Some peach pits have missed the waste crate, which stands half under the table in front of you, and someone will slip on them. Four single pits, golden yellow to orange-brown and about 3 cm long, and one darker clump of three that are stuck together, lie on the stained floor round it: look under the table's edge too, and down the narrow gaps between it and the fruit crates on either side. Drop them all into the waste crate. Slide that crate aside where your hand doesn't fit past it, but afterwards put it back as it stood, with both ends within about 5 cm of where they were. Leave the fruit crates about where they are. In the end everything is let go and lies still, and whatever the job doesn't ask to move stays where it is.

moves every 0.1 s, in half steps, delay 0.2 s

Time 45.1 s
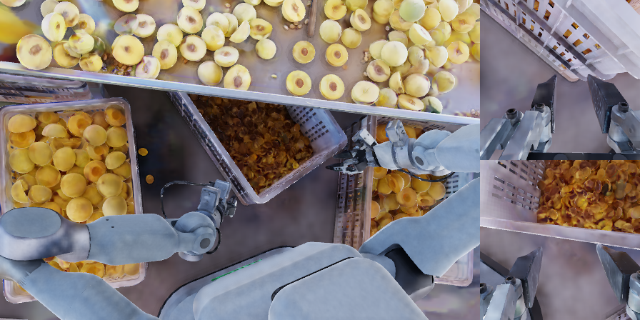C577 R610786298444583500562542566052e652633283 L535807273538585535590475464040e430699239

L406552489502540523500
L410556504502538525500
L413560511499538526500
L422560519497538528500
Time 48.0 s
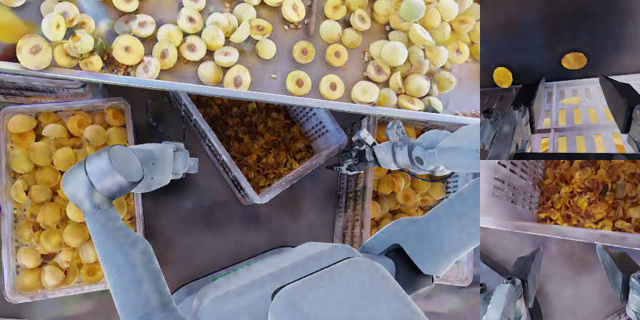C577 R610786298444583500562542566052e652633283 L480847294478598500502500400051e465693270

hold
L496522497500506498500
L493540495500510498500
L490544490500508500500
L495530495500506502500e490536486
L496524499500508500500e486532485
L500522498500506498500
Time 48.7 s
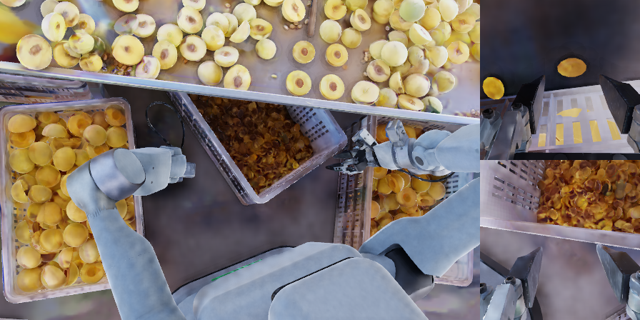C577 R610786298444583500562542566052e652633283 L478854293478598501496500400051e465698270

L498518500
L498516500500506500500
L500516502500506500500e492520488
L500510500e486520487
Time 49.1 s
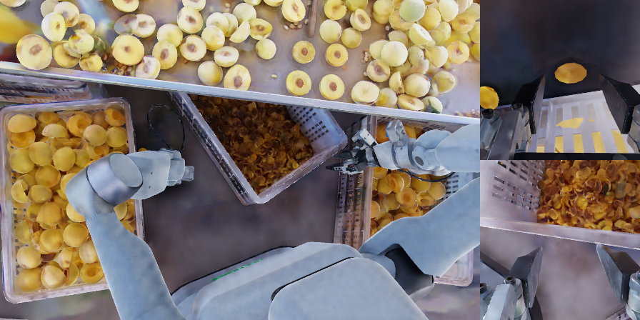C577 R610786298444583500562542566052e652633283 L478858293479598502492500400051e464702268

L500510500500506498500
L502512502502514498500
L498510500500510500500
L502504498500504500460
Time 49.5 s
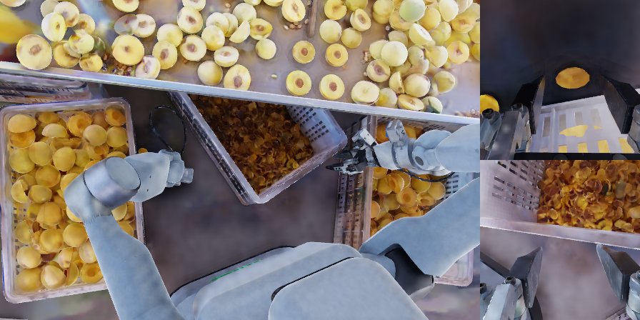C577 R610786298444583500562542566052e652633283 L477860293479598503487501401051e462705266

L502500502500500500460e491508492
L502500500500500500460e491506492
L502500500500500500474
L502500502500500500474
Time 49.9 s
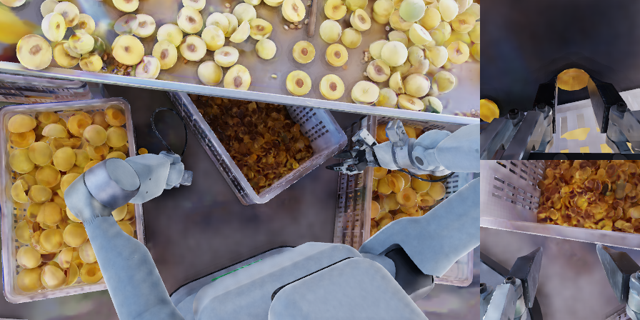C577 R610786298444583500562542566052e652633283 L477861293479598504484500401027e462706266

L502500502500500500474
hold
hold
hold
hold
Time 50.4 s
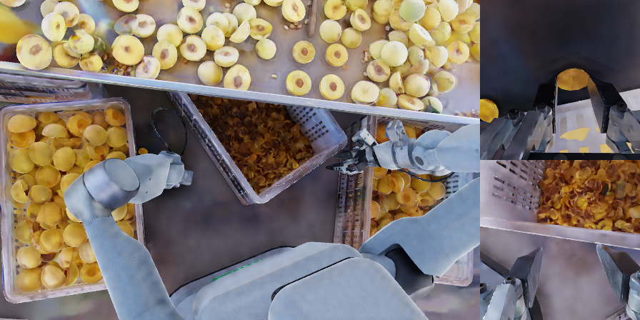C577 R610786298444583500562542566052e652633283 L477861293479598504484500401027e462706266

hold
L507478497499500496490
L511456498497500493490
L522426502498500487490
L538408505499500482490e442432484
L550396505500500478490e434428474
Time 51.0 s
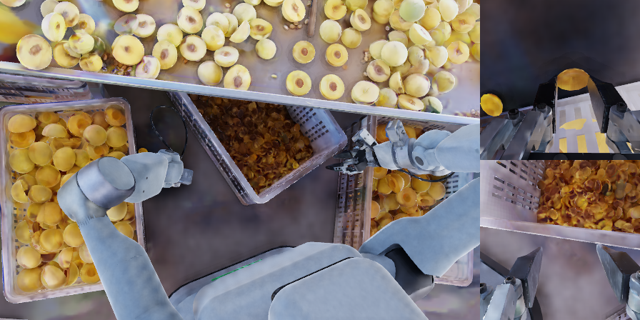C577 R610786298444583500562542566052e652633283 L479855293482598503484500401027e459701265

L562392507503500474490
L568388508503500470490
L564388505504498468490
L564390507505498470490
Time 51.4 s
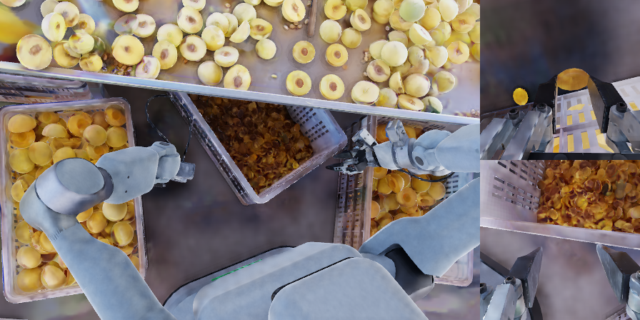C577 R610786298444583500562542566052e652633283 L489836294499600503485503401027e447687261

L566392508507498471490
L572394509508498469490e449468446
L569396510508498469490e453480445
L579400514507498471490
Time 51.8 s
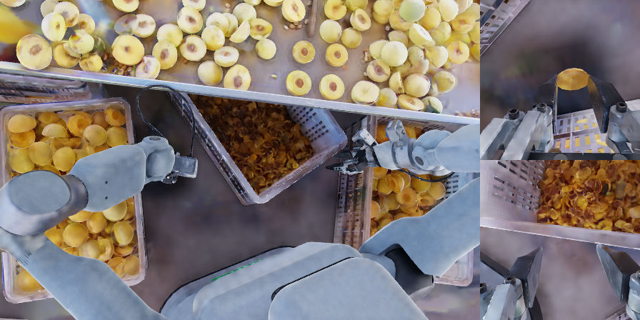C577 R610786298444583500562542566052e652633283 L501814295520598507488510401027e437675252

L582404517505498472490
L590414520505498472490
L593422527505496472490e490516490
L605448529503496474490e506540511
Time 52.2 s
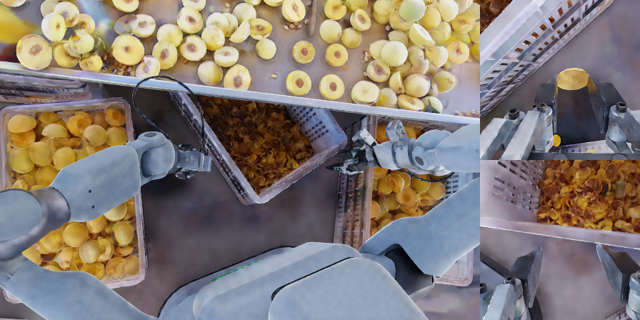C577 R610786298444583500562542566052e652633283 L517795298539591512492516402027e431673245

L614472531498494475490
L612514530497494481490
L606542531496494487490
L584556519494494491490
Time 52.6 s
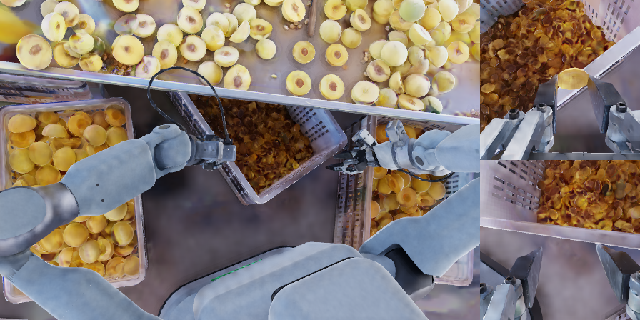C577 R610786298444583500562542566052e652633283 L539787304555583514499518402027e434679248

L562554515495494493490e540574525
L539544511496496497490e525558510
L530532505
L513514504
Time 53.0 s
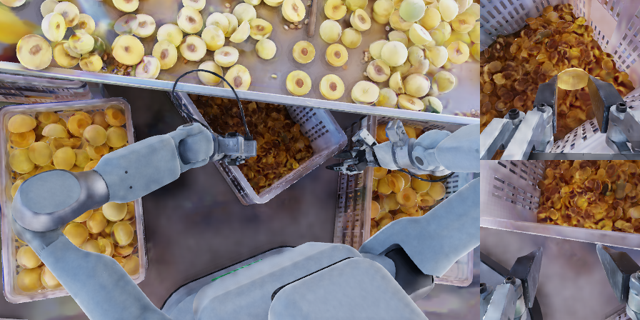C577 R610786298444583500562542566052e652633283 L555798308559580514504514401027e443692256

L504506503
L500500502
hold
hold
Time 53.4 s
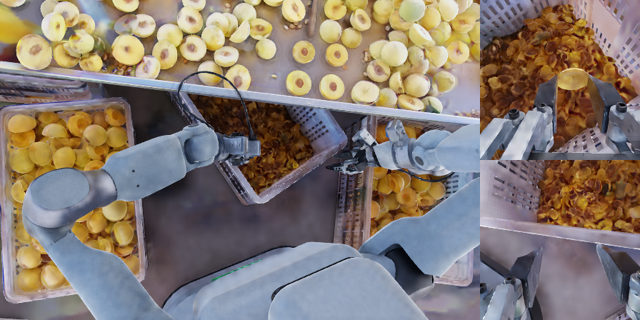C577 R610786298444583500562542566052e652633283 L557800309559579514504514401027e445696257

hold
L500500500500500498526
L500500500500500498526
L498500500500498500523
L498500500500498500508
hold
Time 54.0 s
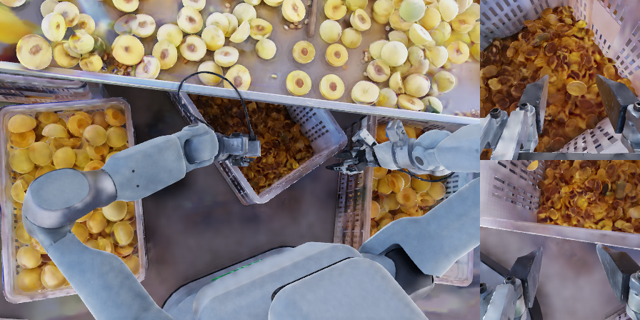C577 R610786298444583500562542566052e652633283 L557800309559579514504514401047e445696257

hold
hold
hold
L486486500
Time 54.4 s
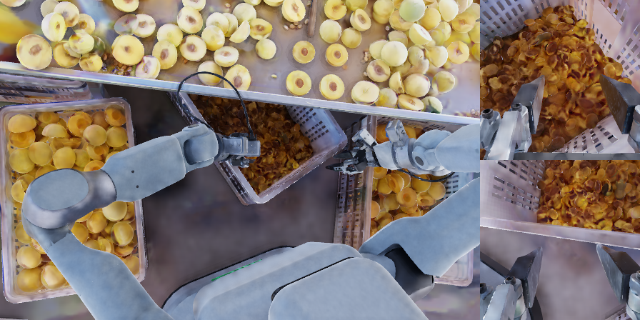C577 R610786298444583500562542566052e652633283 L557799309559579514505514401051e444696257

L470472499500500502500
L445452500501498504500
L433440498503498505500
L414444495505498507500
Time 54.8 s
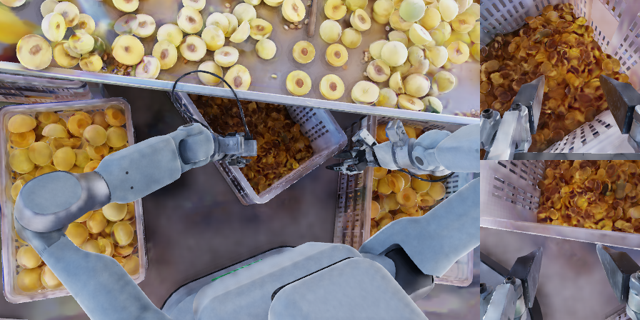C577 R610786298444583500562542566052e652633283 L552796308559580514505514401051e441693254

L402454489505498509500
L393482487502498513500e448474436
L392504489501500516500e458488442
L399532496501498518500
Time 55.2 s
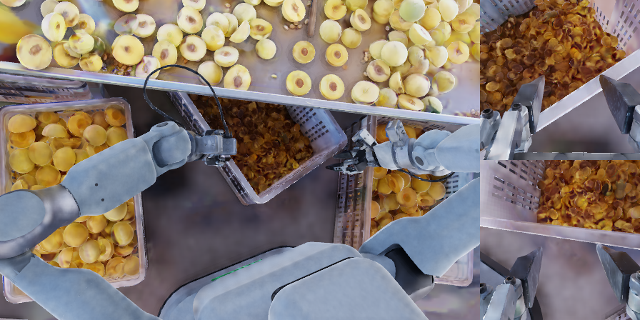C577 R610786298444583500562542566052e652633283 L531786307553583517506517402051e430683244

L405550499500498520500
L410572504496498524500
L417582512495498526500
L428590516495500528500
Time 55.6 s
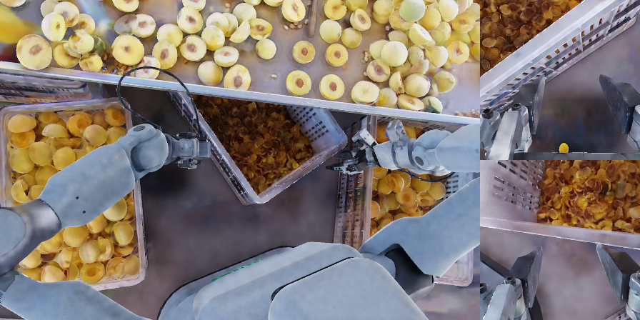C577 R610786298444583500562542566052e652633283 L514793306543589518504517402051e426682238

L430594516493500527500e528534537
L436596519491498529500e537542543
L437598523490496531500
L441596524492498531500
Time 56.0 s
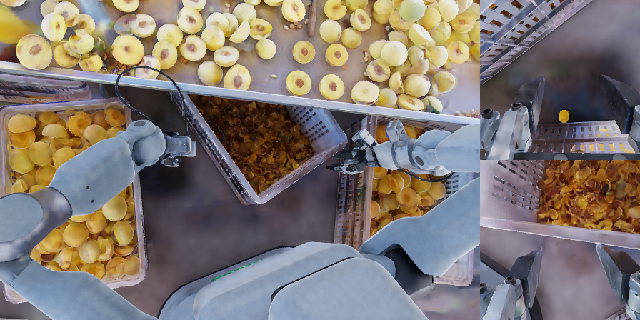C577 R610786298444583500562542566052e652633283 L500811309525596514501514401051e431686245

L433598523492498533500
L429596520492496535500
L427592520493494537500
L433578512496494536500
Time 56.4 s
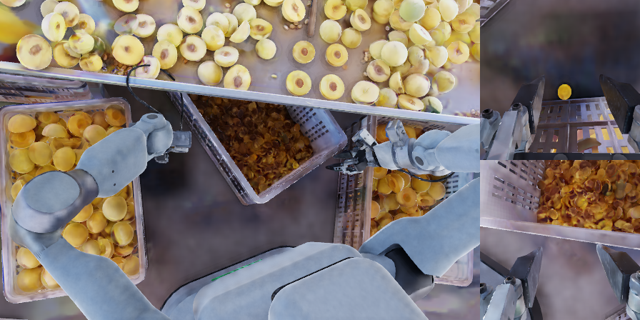C577 R610786298444583500562542566052e652633283 L488830314503600508500508400051e443695255

L442564508497494530500
L458546507498496522500
L469532505499496516500
L483516503501498508500
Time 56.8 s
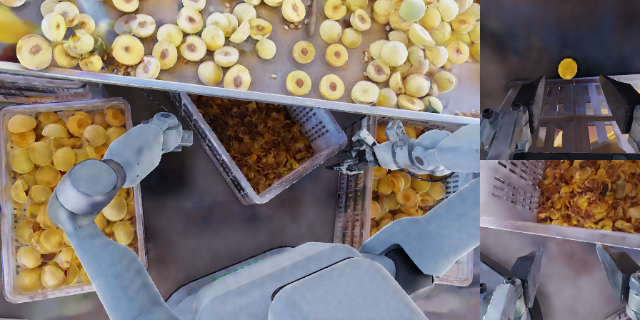C577 R610786298444583500562542566052e652633283 L476845316479598505503505400051e455704262

L492504501
L496500501
hold
L496500501
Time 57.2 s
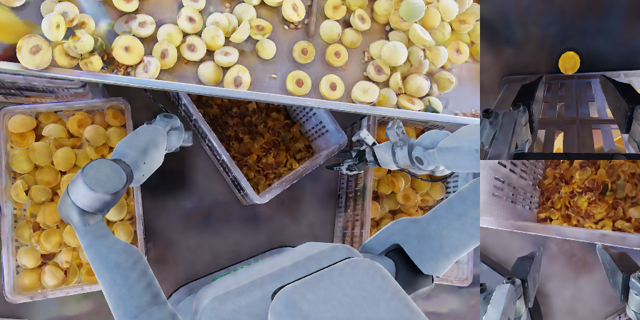C577 R610786298444583500562542566052e652633283 L474847316476597504504506400051e459708263

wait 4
L494522501500502502495
L489540502498502502495
L492544499
L492532501500502500500
L494526501
L496524499
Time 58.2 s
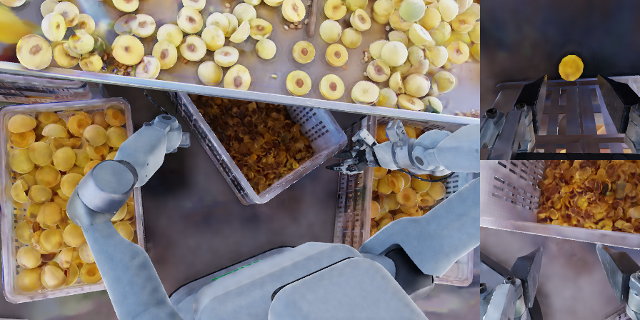C577 R610786298444583500562542566052e652633283 L472853317475597504503505400047e462712263

L498520500498502500500
L498516502e504524489
L500516502e502524488
L507512497
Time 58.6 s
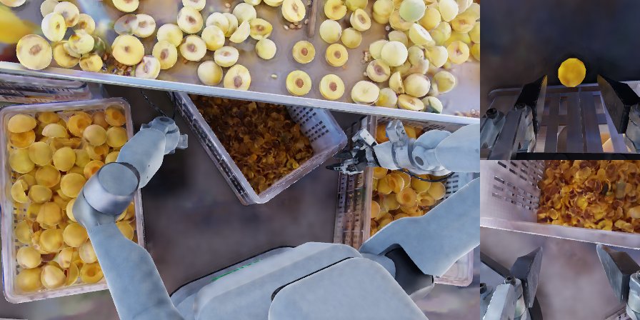C577 R610786298444583500562542566052e652633283 L470858317475597504501505400047e463715262

L502512498498502500500
L502512502498506500500
L502510500
L500504498500502500460
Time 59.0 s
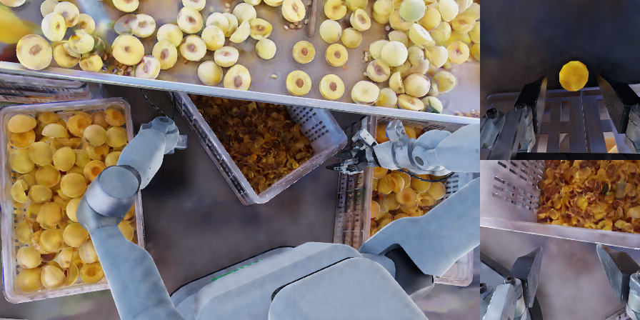C577 R610786298444583500562542566052e652633283 L470860317475597504499504400047e464719261

L504502499500500500460e495508493
L504502499500500500463e497508493
L507502497498498498476
L507502497498500498476
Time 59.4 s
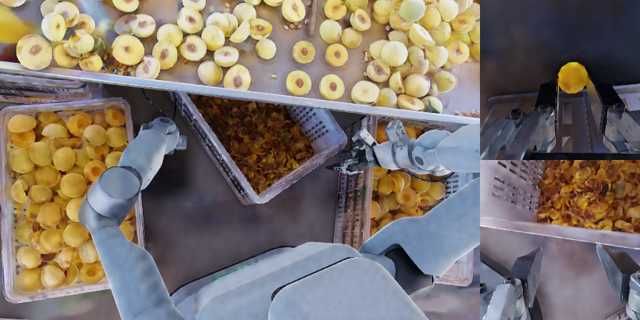C577 R610786298444583500562542566052e652633283 L469861317474596504498504400025e465720260

L505502497500500498476
L505502497
L505502497
L505502497
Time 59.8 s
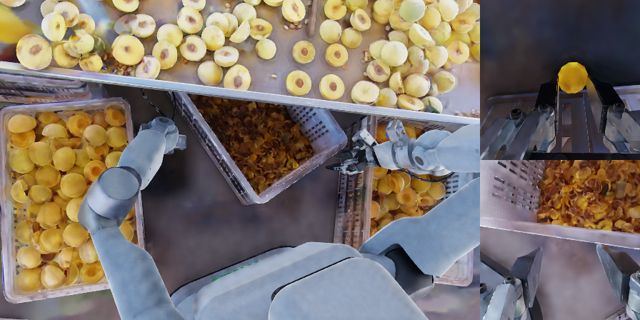C577 R610786298444583500562542566052e652633283 L470861317475597504499504400025e464720260

L505502497
L504502499
L504502499
L502502498
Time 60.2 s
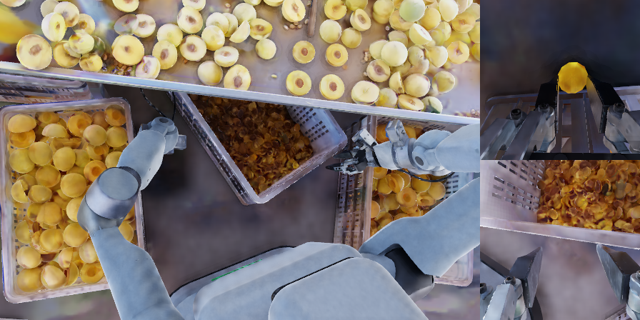C577 R610786298444583500562542566052e652633283 L470861317475597504499504400025e464720260

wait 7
L509480495498502500490
L515460495498504498490
L523428506501504494490
L527408511502504490490
L543396512505506485490
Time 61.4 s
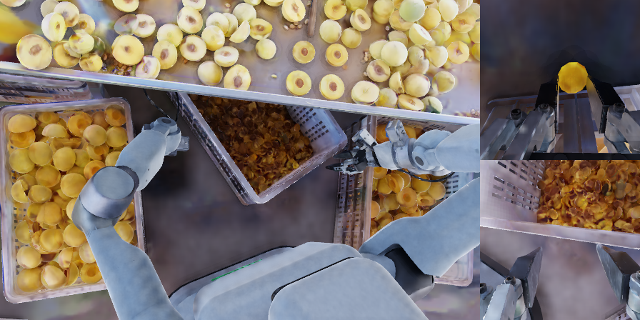C577 R610786298444583500562542566052e652633283 L473856315477597503497503400025e461716260

L552392507507508481490e431436478
L555392502508508477490e427442465
L559392498510506475490
L562392497513506474490
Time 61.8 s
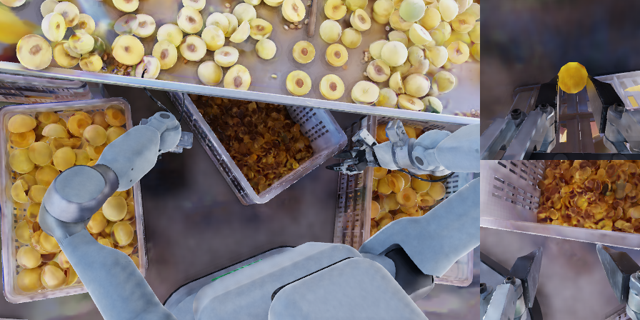C577 R610786298444583500562542566052e652633283 L481837315488599506494506400025e448703257

L562394493513506472490
L562394493513504470490
L562396493513504472490
L568400494513504472490
